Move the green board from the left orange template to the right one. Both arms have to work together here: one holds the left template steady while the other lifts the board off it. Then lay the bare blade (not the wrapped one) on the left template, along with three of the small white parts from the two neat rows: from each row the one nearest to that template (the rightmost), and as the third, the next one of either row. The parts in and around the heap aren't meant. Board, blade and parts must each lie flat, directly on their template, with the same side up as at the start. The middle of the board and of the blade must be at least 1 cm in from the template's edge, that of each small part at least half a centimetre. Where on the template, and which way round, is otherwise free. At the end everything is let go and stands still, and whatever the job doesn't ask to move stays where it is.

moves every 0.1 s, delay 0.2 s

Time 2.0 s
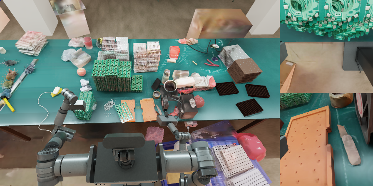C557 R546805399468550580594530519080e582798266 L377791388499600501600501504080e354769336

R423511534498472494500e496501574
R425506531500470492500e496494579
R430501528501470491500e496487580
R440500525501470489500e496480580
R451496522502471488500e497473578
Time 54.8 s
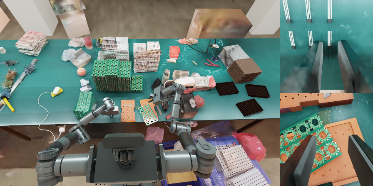C557 R525794420440580505508500600028e571772348 L440827393500600500600500504013e384774342

L500503500e506505495
L502502498500500500492
L500501499500500500492
L500503497
hold
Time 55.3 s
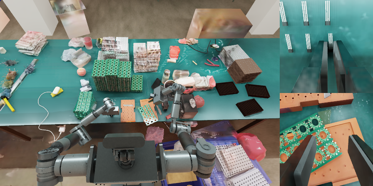C557 R525794420440580505508500600028e571772348 L440827394500600501600500504004e386775341

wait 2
L500494500
L499488500
L500486501
L501491501
L501490501
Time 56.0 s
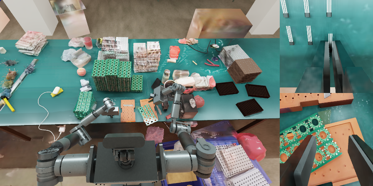C557 R525794420440580505508500600028e571772348 L440826392499600499600501504003e386775341

L500487500
L500486501
L500491501
L500497501
hold
